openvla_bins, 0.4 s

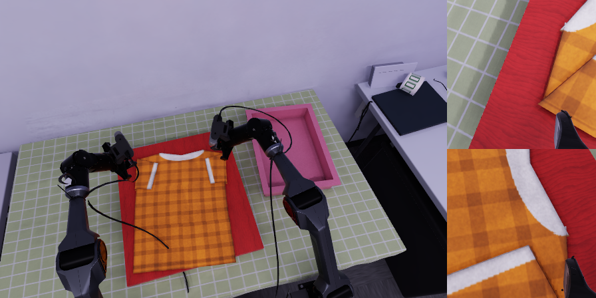R -32 -18 1028, -63 21 75, 14 -92 38, 23. L -321 40 989, 36 1 93, 60 77 -23, 22. Camera 1015, 0 -52 -86

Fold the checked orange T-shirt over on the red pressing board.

121 134 143 124 139 127 56 146 120 155 130 133 126 57
